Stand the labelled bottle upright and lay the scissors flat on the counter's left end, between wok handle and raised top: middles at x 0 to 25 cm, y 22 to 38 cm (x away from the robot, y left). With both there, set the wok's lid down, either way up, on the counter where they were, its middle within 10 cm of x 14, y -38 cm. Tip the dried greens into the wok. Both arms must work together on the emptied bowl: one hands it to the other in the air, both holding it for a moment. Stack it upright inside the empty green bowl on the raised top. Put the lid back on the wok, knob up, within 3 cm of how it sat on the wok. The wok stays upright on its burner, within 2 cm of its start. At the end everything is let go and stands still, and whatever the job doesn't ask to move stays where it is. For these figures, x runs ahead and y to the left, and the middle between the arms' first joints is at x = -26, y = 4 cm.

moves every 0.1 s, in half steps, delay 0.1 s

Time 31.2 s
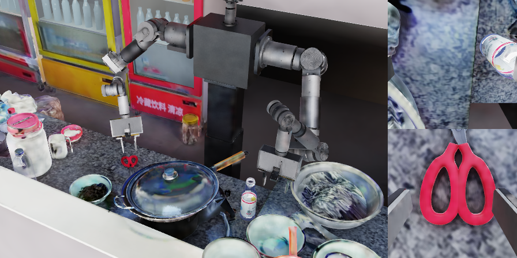C534 R421826688511590458403501477053e401770797 L577779568497600499411498546080e623760601

R496502502500502500500
R495502503
R496502502
R496502502
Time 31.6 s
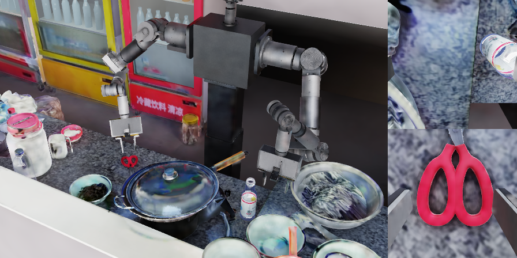C534 R420826687510590457403500478053e401770798 L577779568497600499411498546080e623760601

R496502502
R496504505501500502500
R496504505e509506500
Re509506500
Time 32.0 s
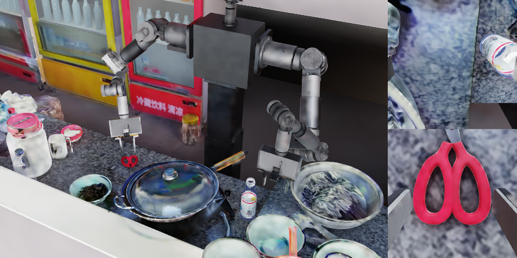C534 R419826688509590458403499478053e401770798 L577779568497600499411498546080e623760601

hold
hold
hold
hold
R503510496500502500473
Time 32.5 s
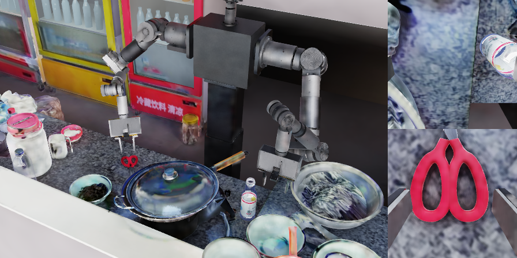C534 R419826688509590458402499478053e402770798 L577779568497600499411498546080e623760601

R506518494500502500473
R507514496500500500490
R504514495
R504516495
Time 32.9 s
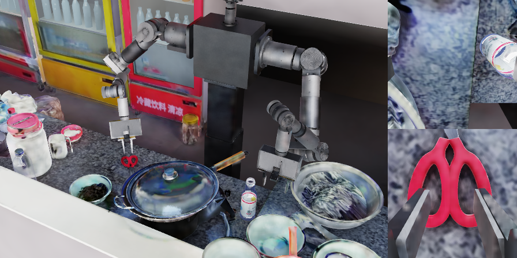C534 R419829687508590458402499479028e403771798 L577779568497600499411498546080e623760601

R504516495
R504514495
R503514496
R503512496
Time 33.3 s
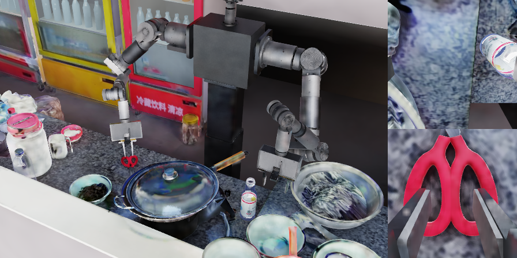C534 R420832686508590457402499479027e404773797 L577779568497600499411498546080e623760601

R501512497
R501508497
R502506499
R503508496
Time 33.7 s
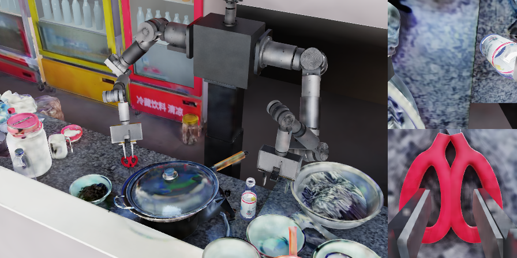C534 R420834686508590458402499479027e405773797 L577779568497600499411498546080e623760601

R501508497
R501506497
R501506497
R502506499
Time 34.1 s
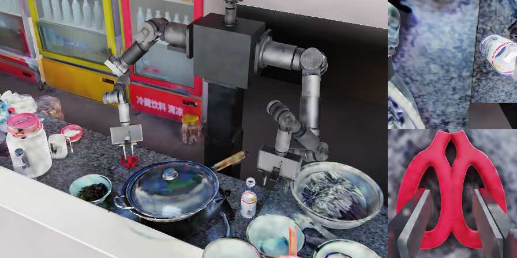C534 R420836685509590458402499479027e405774797 L577779568497600499411498546080e623760601

R502506499
R501506497
R501504497
R502504499
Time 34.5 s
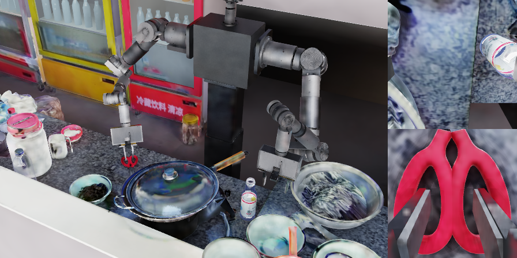C534 R421837685509590458402499479027e406774796 L577779568497600499411498546080e623760601

R499504498
R499504498
R501504497
R502506499
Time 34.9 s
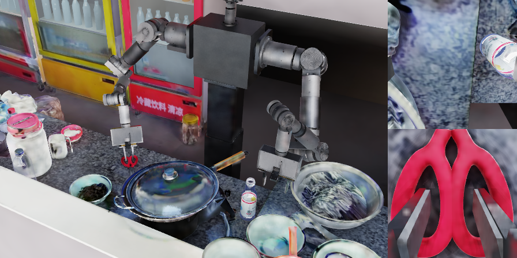C534 R420838685509590458402499479027e406774796 L577779568497600499411498546080e623760601

R502506499
R500504500
R501502497
R502502499500500500472
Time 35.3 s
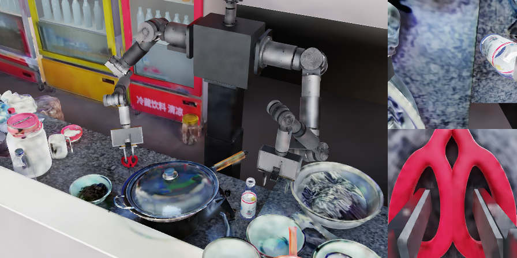C534 R421839684509590458402499479027e406775796 L577779568497600499411498546080e623760601

R500502500500500500472
R500500500500500500483
R500500500500500500483
R500500500500500500483
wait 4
R500496500
R500490500
R498486501
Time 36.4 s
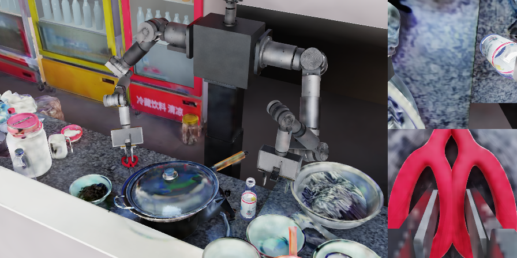C534 R421839685509590458402499479017e406775796 L577779568497600499411498546080e623760601

R499484498
R499490498
R500496500
hold
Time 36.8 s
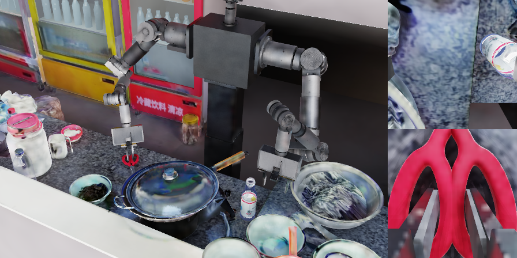C534 R422837685509590458402500478017e406775795 L577779568497600499411498546080e623760601

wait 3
R512500496500498500490
R524500494500494500490
R525498491500492500490
R525498491500492500490
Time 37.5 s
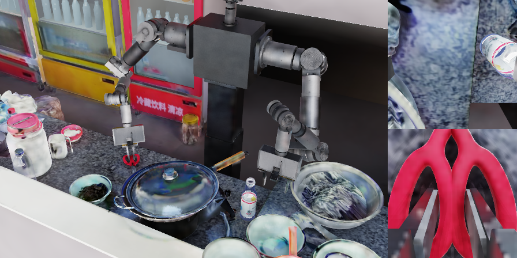C534 R424836684510591459403500476017e407775794 L577779568497600499411498546080e623760601

R528498492500492500490
R530500493500490500490
R529500491500490500490
R529498491499492498490
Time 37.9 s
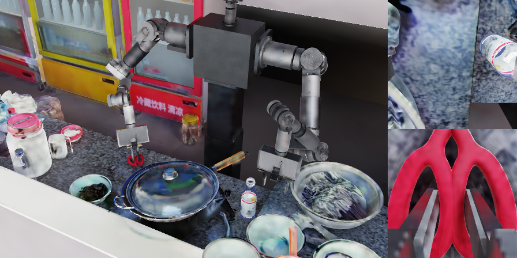C534 R429836683512591460405500470017e407777792 L577779568497600499411498546080e623760601

R523498492499494498490
R521500493500494500490
R525500491500492500490
R529498491500490500490
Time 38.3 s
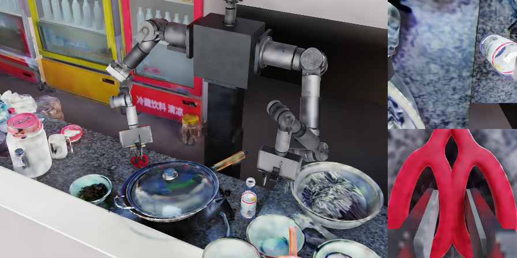C534 R434836682515591460406500466017e408778790 L577779568497600499411498546080e623760601

R529498491500490500490
R529498491500490500490
R529498491500492500490
R529498491498492501490
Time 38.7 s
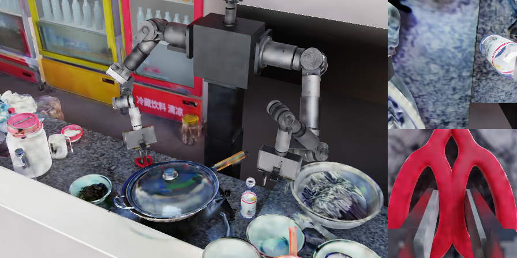C534 R440836680517591462409500459017e409780786 L577779568497600499411498546080e623760601

R528500492498492501490
R528500492500492500490
R528498492499492498490
R529498491499490498490
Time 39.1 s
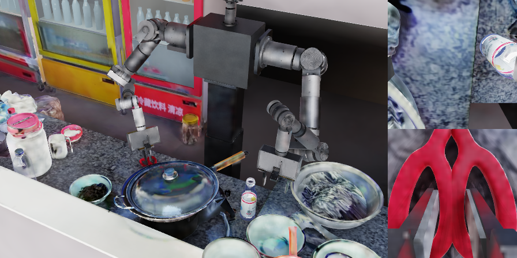C534 R446836679520591462412500453017e411781783 L577779568497600499411498546080e623760601

R530500493500490500490
R529498491500492500490
R529498491500492500490
R529498491500490500490
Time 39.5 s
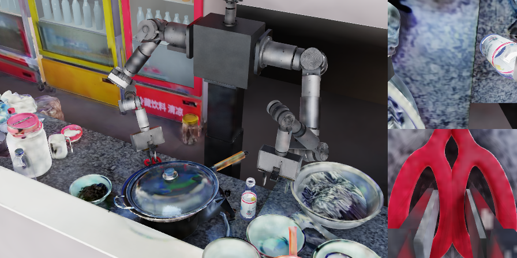C534 R452836677522591464415500448017e412783779 L577779568497600499411498546080e623760601

R529498491500490500490
R527500490500492500490
R528500489500492500490
R529498491500492500490
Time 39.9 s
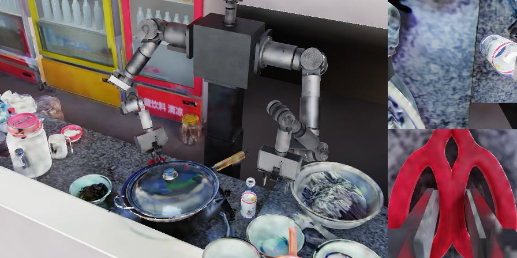C534 R458836676524591466418500442017e414784775 L577779568497600499411498546080e623760601

R529498491497492499490
R529498491497492499490
R530500493500492500490
R529498491500492500490
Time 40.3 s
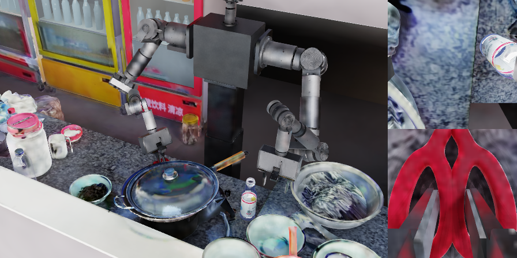C534 R463836674526590466421500439017e416785773 L577779568497600499411498546080e623760601

R529498491500492500490
R528498489500492500490
R528498489500492500490
R529500491500492500490
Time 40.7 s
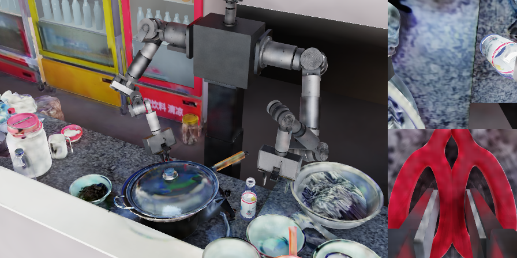C534 R469836673528591468425500434017e418787768 L577779568497600499411498546080e623760601

R529500491500492500490
R529498491500494500490
R530498488500494500490
R531498490499492498490
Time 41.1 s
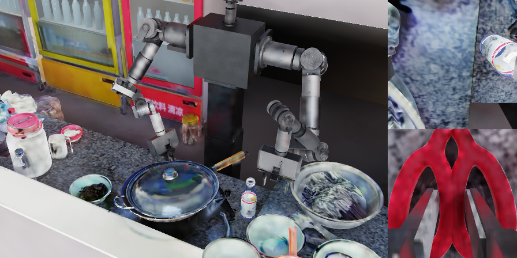C534 R475836671529591470428500430017e421788763 L577779568497600499411498546080e623760601

R529498491499492498490
R528500492500494500490
R528500489500494500490
R528498489500494500490
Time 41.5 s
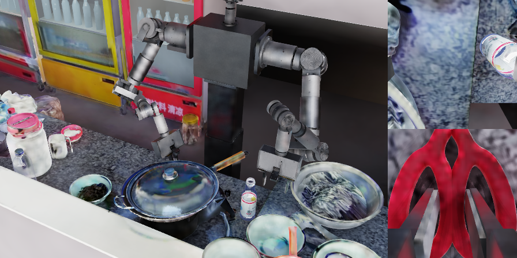C534 R480836669531591471431500427017e423788760 L577779568497600499411498546080e623760601

R528498489500494500490
R530498488500494500490
R531498490500492500490
R529498491498492501490
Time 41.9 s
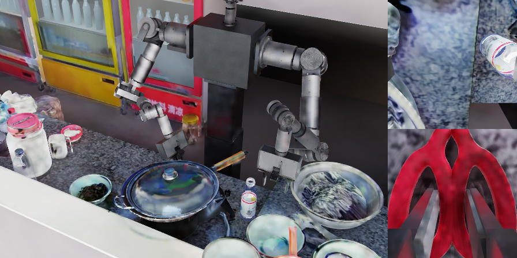C534 R486836667532591473435501424017e426789756 L577779568497600499411498546080e623760601

R527498490
R528500489499496498490
R528500489499494498490
R528498489500494500490
